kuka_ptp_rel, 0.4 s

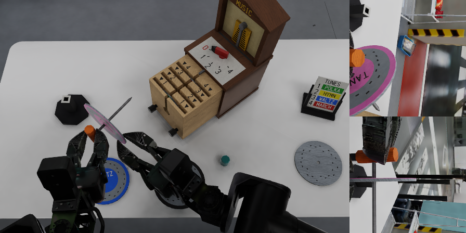R joints -21 -37 58 -127 -36 25 -18, 403 116 191, 63 74 -24, 77 -64 2, 15. L joints 20 38 -16 -150 47 32 57, 412 187 208, 93 6 -37, 9 -99 6, 20. Camera 139 -4 858, 44 1 -90, 0 -100 -1

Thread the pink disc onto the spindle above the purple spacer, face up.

R: PTP_REL {A1 -0.03, A2 -0.06, A3 0.00, A4 -0.04, A5 -0.05, A6 0.00, A7 -0.02}
R: GRIP(14.8)
L: GRIP(0.0)
